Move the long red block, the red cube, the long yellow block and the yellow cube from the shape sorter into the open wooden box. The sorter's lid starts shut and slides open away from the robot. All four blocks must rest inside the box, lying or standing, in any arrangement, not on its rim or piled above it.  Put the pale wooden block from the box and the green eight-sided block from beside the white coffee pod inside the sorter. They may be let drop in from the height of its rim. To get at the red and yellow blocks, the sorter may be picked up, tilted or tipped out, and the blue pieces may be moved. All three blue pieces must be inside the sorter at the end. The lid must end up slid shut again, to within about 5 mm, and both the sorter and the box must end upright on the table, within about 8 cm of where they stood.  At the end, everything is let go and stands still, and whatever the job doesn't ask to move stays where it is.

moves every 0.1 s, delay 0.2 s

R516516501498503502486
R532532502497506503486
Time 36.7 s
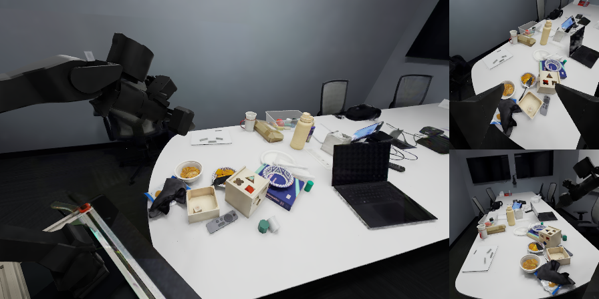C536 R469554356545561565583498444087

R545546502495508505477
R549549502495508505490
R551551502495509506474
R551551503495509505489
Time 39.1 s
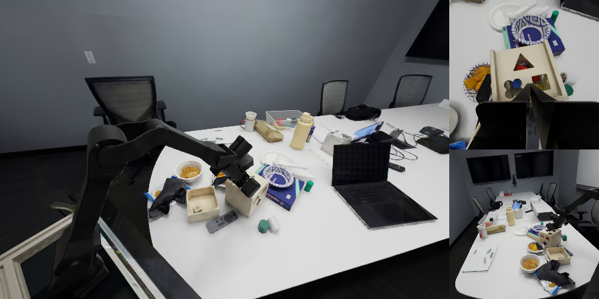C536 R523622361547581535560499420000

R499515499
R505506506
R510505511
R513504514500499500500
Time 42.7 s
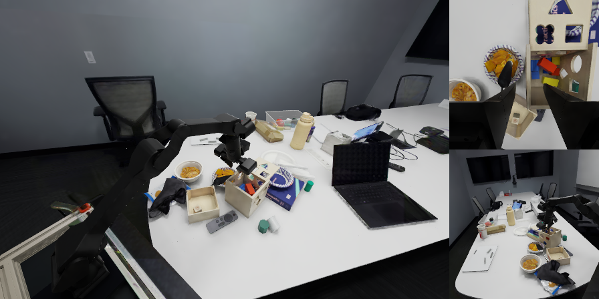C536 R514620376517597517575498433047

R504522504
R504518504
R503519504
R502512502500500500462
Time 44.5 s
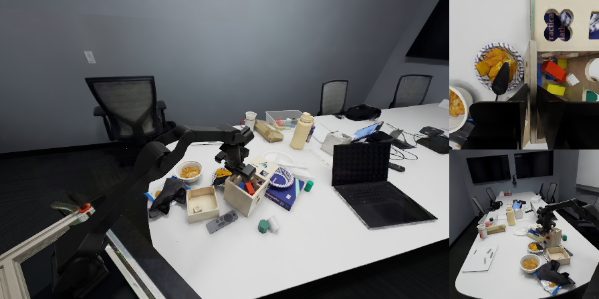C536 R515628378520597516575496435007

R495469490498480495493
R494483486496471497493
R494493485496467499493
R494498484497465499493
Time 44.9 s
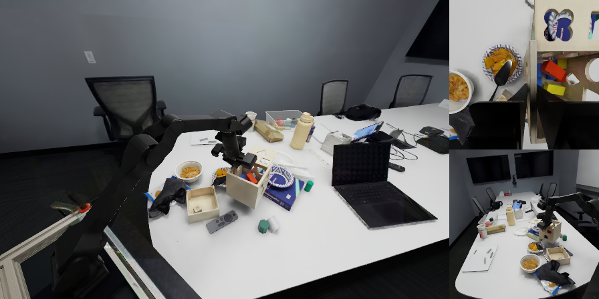C536 R514615375523596519588488454007

R496497483498465499493
R498497482498465498493
R500497481499465498493
R501498481499465498493
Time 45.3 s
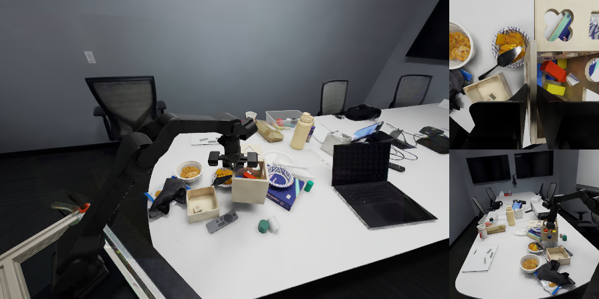C536 R512615368512596524599489495007

R503498482500465498493
R505499482500465497493
R507500481500465497493
R507511485500470498493
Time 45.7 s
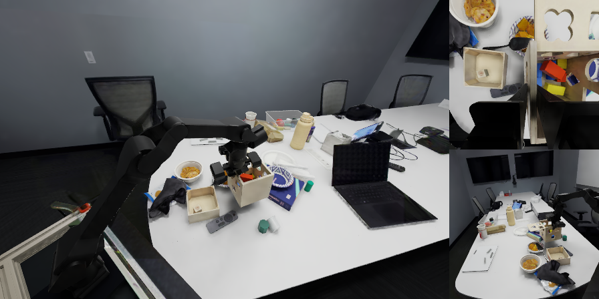C536 R513615359498596527587488548007

R507522489500476499493
R506531496500488500493
R504534501499495500493
R504525502
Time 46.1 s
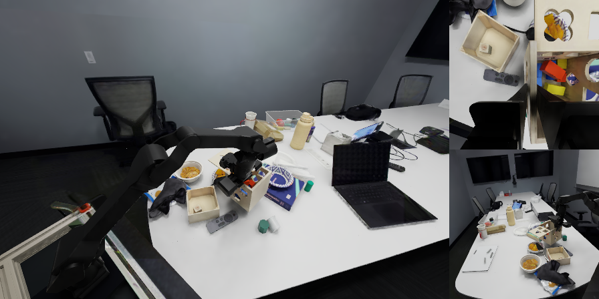C536 R515622354490596526567488573007

R502517502
R502512501
R502511502
R502506501
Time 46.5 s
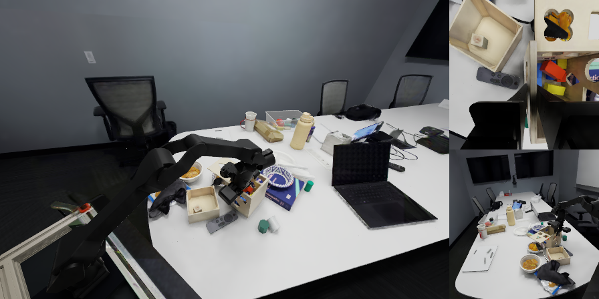C536 R515632354489596524566489574007

R500503500
R500503500
R500503500
R500502500
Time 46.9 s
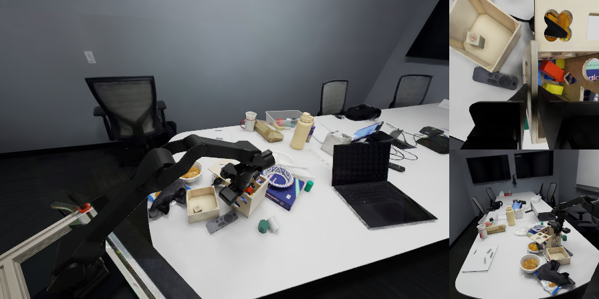C536 R515633355490596526566487574007

R500503500
R500503500
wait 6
R500501500500500500527
R500501500500500500527
R500502500500500500524
hold
R501484498
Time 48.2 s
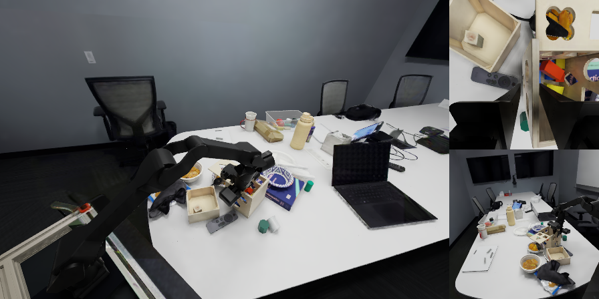C536 R516634355490596526566487574031

R501471496
R498464492506508499500
R493467488511516499500
R489477485518527498500
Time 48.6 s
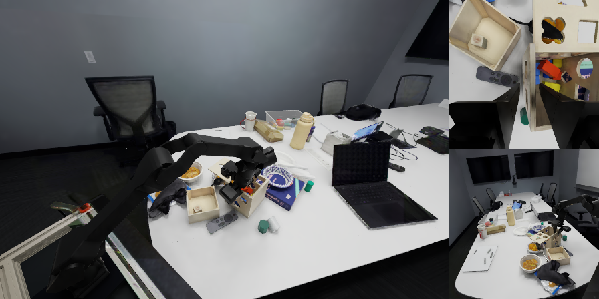C536 R516627354491596527567486573032

R485486483522534498500
R483490481524538498500
R485489482524539496500
R485490483526537498500
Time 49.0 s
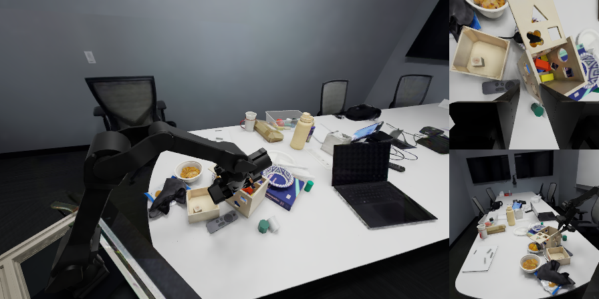C536 R511620348508587549588471537032

R487493484528535499500
R494505492530533501500
R501514501532531501500
R512528513533525503506
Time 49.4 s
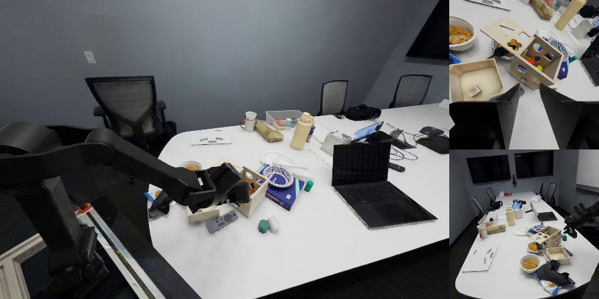C536 R506617342539566564592467477032

R519537521533519503506
R519533521526513502508
R515525517521510502508
R510511509511505500507
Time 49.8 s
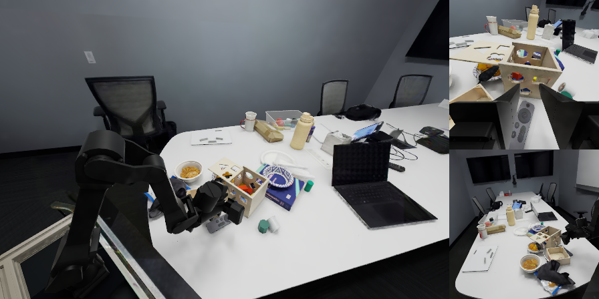C536 R510628347560539570578490439033

R504502503503502500505
R501498500500500500505
R501499499500500500505
R501498500501500499505
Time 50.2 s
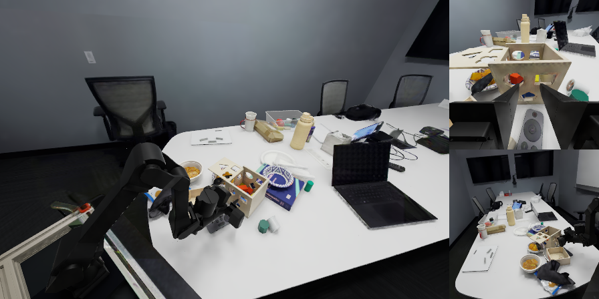C536 R513634351564531570574500433035

R501499500500500500505
R500499500500500500505
R501499500500500500505
R500499500501500500505
